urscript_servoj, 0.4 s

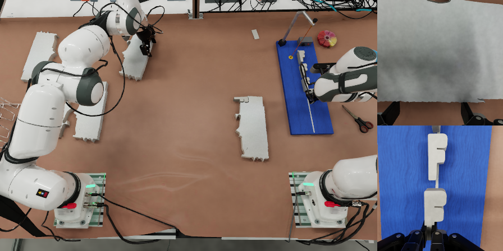R joints -5 2 2 -157 -1 159 -4, 391 -543 65, 0 0 -100, 2 -100 0, 10. L joints -19 66 2 -54 -15 120 -90, 736 234 19, -3 -16 -99, 97 -23 0, 88. Camera -64 18 1047, 33 2 -94, -1 -100 -2
servoj([-0.0875, 0.0329, 0.0403, -2.7427, -0.0122, 2.7769, -0.0682]) # right
rq_move(226) # right
servoj([-0.3331, 1.1558, 0.0331, -0.9358, -0.2569, 2.0949, -1.5621]) # left
rq_move(0) # left

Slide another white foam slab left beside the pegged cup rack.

rq_move(254) # right
servoj([-0.3293, 1.1947, 0.0636, -0.8839, -0.2505, 2.0781, -1.6497]) # left
